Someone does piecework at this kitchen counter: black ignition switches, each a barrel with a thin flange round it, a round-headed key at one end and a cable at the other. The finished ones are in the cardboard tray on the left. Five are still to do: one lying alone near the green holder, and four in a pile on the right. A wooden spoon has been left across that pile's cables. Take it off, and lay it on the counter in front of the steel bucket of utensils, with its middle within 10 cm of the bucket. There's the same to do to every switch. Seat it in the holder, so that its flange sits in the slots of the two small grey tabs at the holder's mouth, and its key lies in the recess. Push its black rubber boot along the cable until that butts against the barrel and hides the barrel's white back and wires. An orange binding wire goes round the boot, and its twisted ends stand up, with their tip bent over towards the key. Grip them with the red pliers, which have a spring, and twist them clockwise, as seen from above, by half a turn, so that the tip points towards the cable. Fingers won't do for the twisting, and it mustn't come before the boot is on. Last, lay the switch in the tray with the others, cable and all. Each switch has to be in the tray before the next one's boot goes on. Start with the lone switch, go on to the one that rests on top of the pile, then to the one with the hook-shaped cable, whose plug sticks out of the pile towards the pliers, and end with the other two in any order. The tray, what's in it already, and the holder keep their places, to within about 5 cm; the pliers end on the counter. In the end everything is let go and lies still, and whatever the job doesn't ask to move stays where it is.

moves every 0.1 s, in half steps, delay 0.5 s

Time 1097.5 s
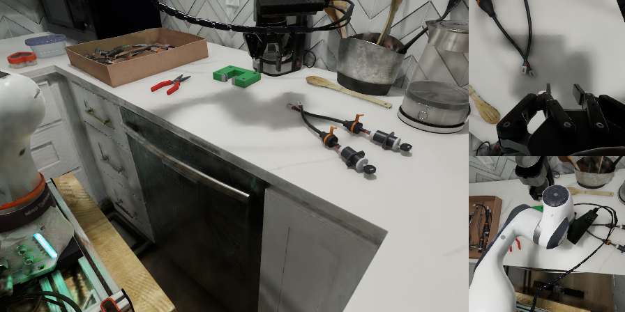C535 R525569444501600496402500478042e416478398

R528518454507488504500
R538520445507488504500
R529518461505492503500
R534520460505492503500e530512496
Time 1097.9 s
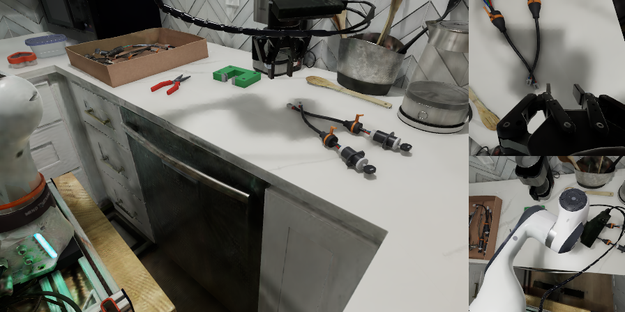C535 R531569434501600496404500471042e419478396

R538522457505492503500e534514496
R544526447505492503500
R535522458505494503500
R535526458505496503500
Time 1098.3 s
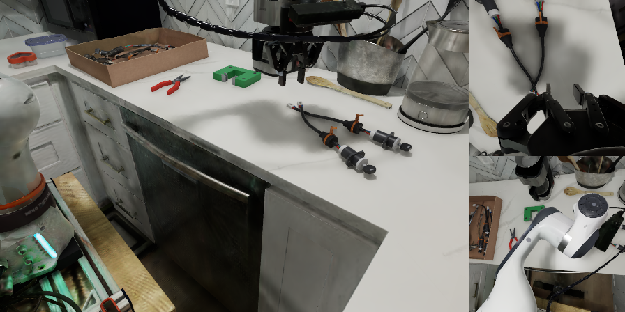C535 R536570424501600497406500466042e422479395

R538528457505496503500
R545532449505496503500
R534528464505496503500
R534528464505498503500
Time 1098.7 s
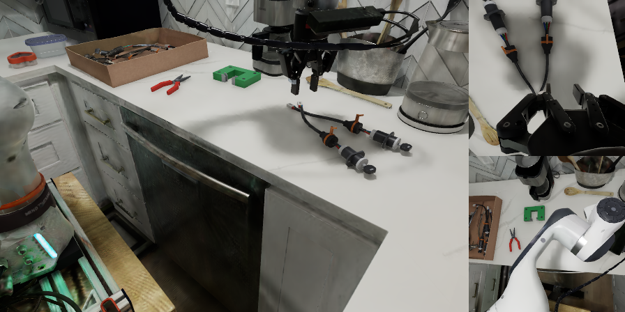C535 R542571416501600497407500463042e426480394

R531526469505498503500
R530526471505500503500
R526526474505500503500
R521522480507500504500
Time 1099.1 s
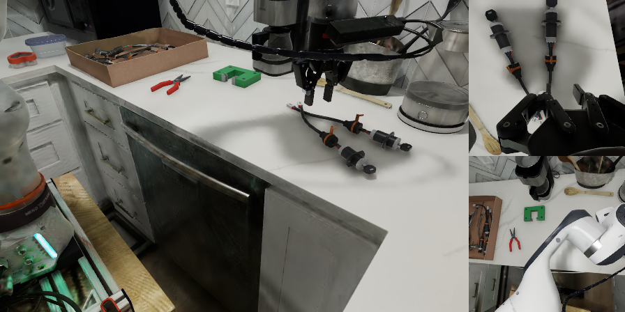C535 R548574407501600497408500462042e430482394

R516520488507500504500
R513516493507500504500
R508514498507500504500
R507514499507500504500
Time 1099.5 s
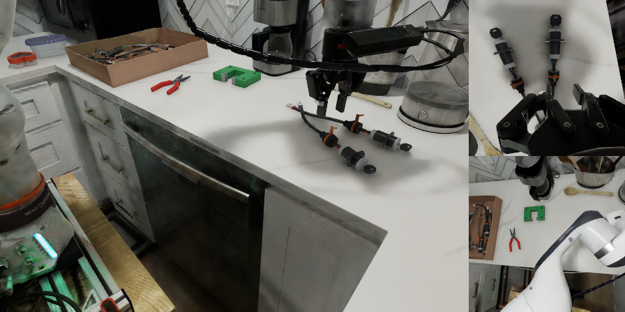C535 R553576400501600496408500461042e434485394

R505514498507500504500
R505514498507500504500
R504514500507500504500
R500512504507500504500
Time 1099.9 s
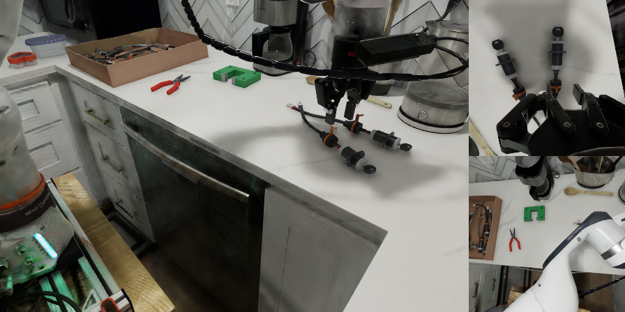C535 R556578396501600496408500461042e437487394

R498510508507500504500e508502491
R496508511507500504500
R496506511507500504500
R492504509505500503500
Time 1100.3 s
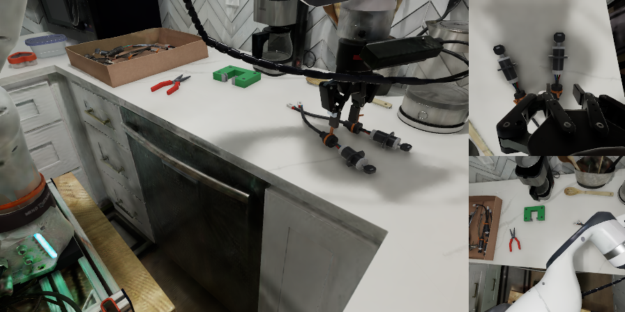C535 R558579394501600496408500461042e439488394

R492504509
R491504508
R493502508
R495500504
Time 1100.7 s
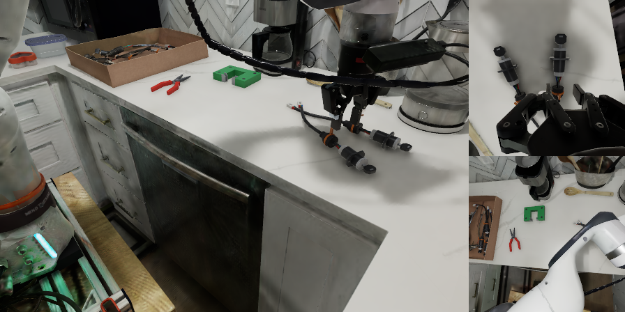C535 R558580394501600497408500461042e440489394

R496498502
R496498502
R496498502
R496498502
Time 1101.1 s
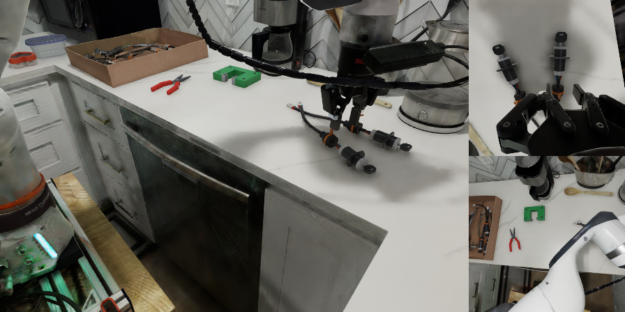C535 R558580395500600498408499461042e440489393

hold
hold
hold
hold
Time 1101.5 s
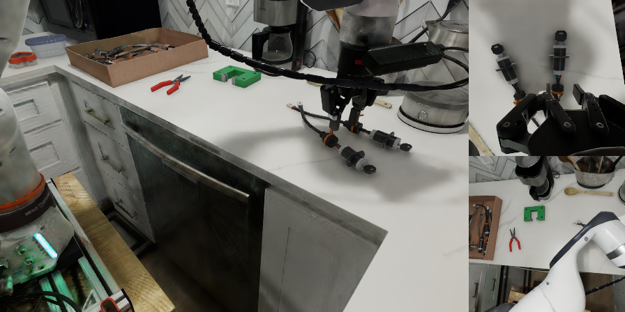C535 R558580395500600498408499461042e440489393

hold
hold
hold
hold
hold
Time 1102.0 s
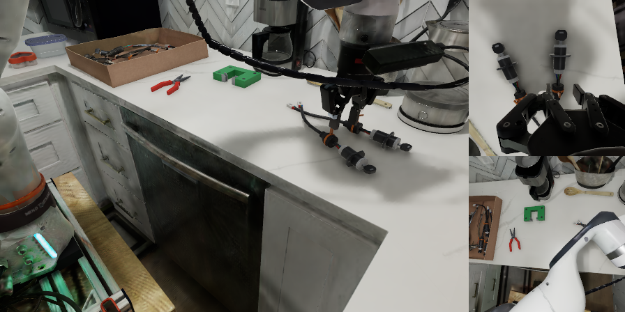C535 R557580395500600499408499461042e440489393

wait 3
R508512486
R515524474
R520540465498500499500
R524550461
R526546471
R524548482
R522544489
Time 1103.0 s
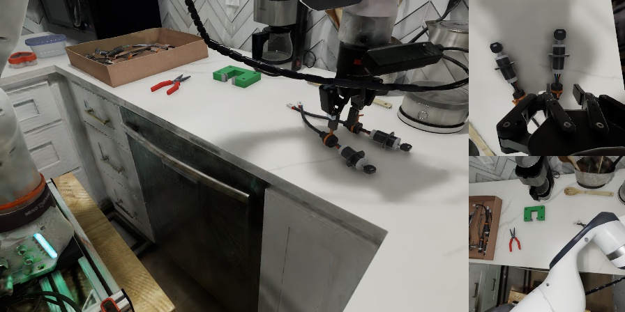C535 R557581394499600500408499461042e440489393

R523542492
R521536491
R521532491
R521530491
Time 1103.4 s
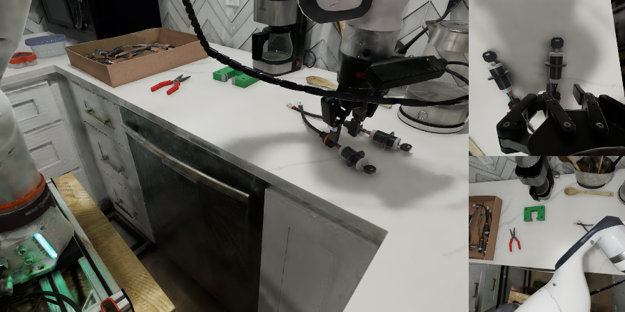C535 R557586390498600500408498461042e442490392

R520530493
R518532492
R518532492
R518526492
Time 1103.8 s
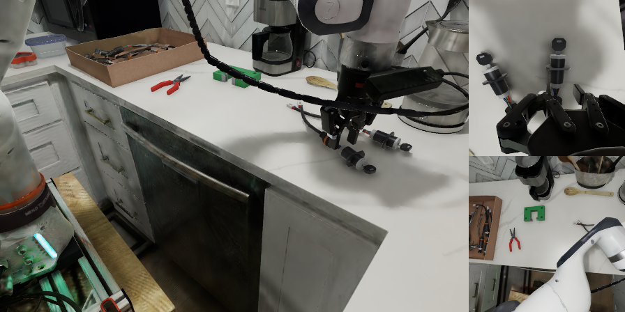C535 R557590390498600500408498461042e443491393

R519520490
R521514491
R520512493
R520512493
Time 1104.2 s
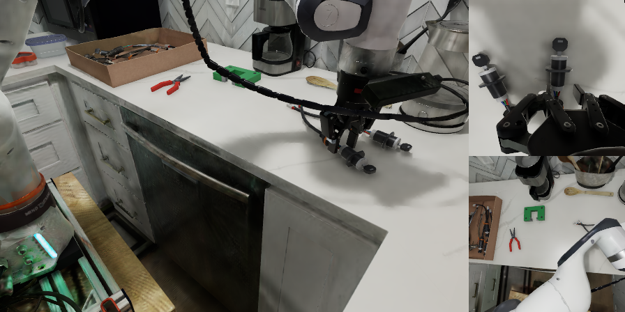C535 R557592390498600500408498461042e443492393

R520512493
R517512494497500498460
R515508494498498499460
R512504500497498501462
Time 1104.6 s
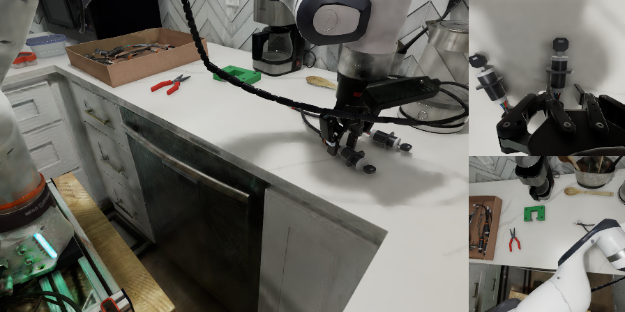C535 R557593390498600499408498461042e444492394

R507500499497500501472
R502500501499500502473
R498500499499500502473
R496500500499500502473
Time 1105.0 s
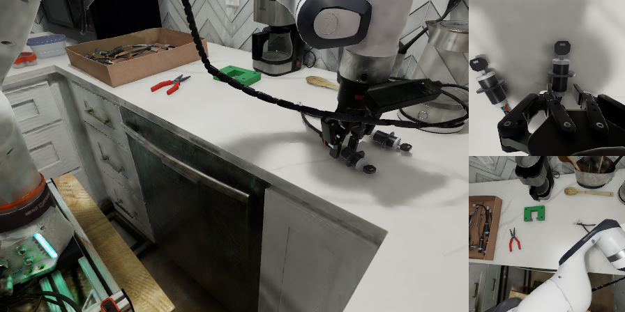C535 R559595389499600499408499461029e445493394

R496500500
R496500500
R496500500
R496500500
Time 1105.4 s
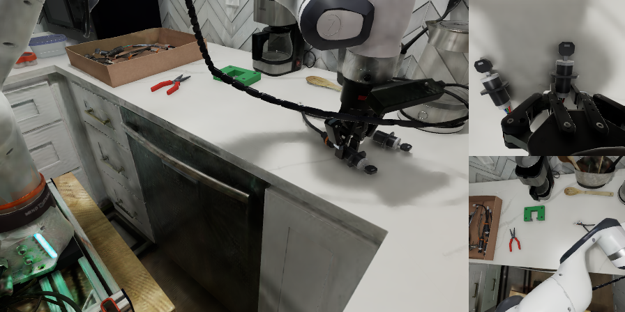C535 R561595389500600498408499460027e445494394

R496500500
R496500500
R496500500
R496500500
R496500500
R496500500
R496500500
R497500498
R497500498
R497500498
R497500498
R497500498
R497500498
R497500498
R497500498
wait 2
R497474498
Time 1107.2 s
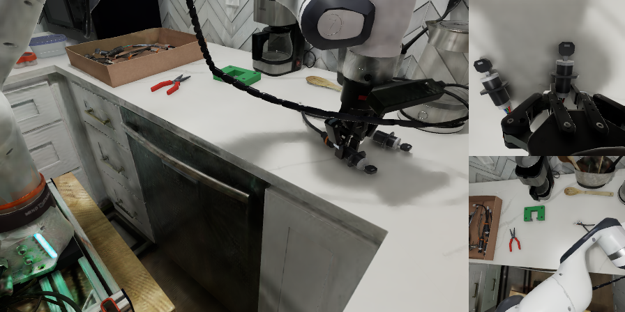C535 R560595389499600498408499460027e445494394

R498446499
R499402502501502498490
R506360506502504497490
R495352520503520495490
R483362534504534493490
R472406546504544493490
R463444553503550495490
R458472554503554495490
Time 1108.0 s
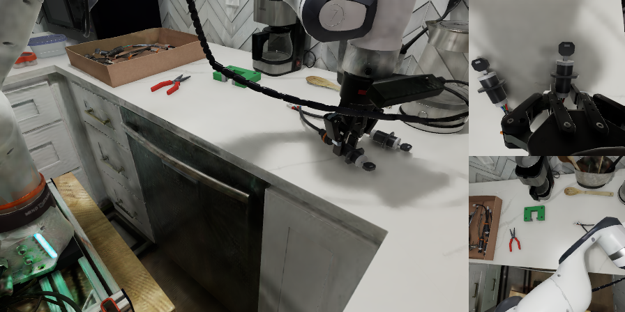C535 R558588388497600496408495460027e443492394

R455486551503556495490e451462489
R456486549503556495490e450460483
R459482548505558491490
R460480551506558490490
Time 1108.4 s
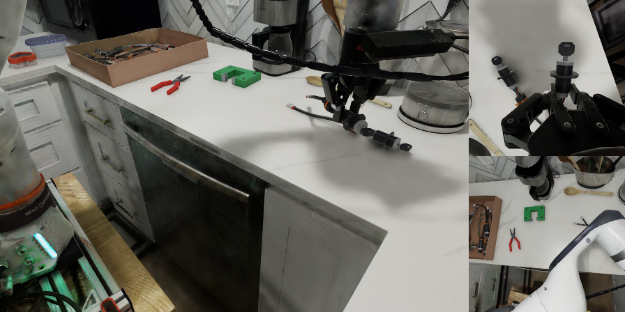C535 R555572394497600497402497479027e438487393

R459480553506556490490
R459480553506556490490
R461480554506556490490
R462480552506558490490
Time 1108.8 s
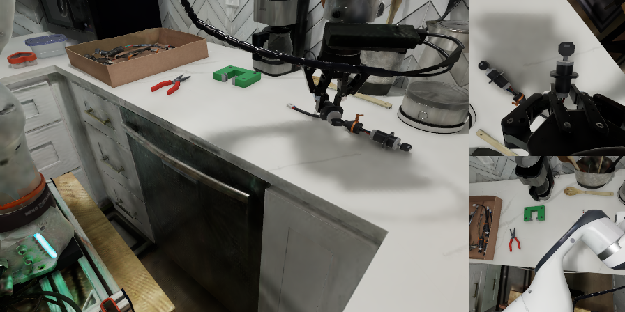C535 R546573402495600495401495511027e431483393

R462480552506558490490
R463480550506558490490
R462480552506556490490
R462482552507556488490
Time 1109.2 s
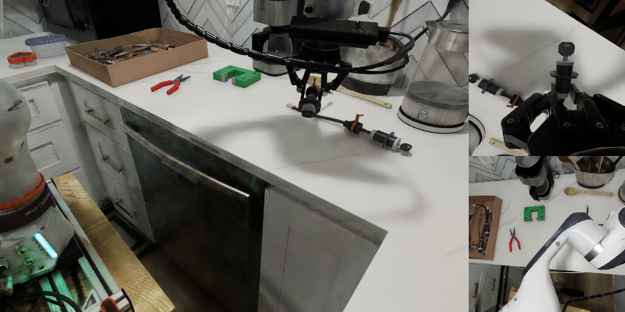C535 R539572408494600496407496536027e426479393

R463482553509556489490
R463482553509558489490
R463480553508558491490
R467480555508558491490
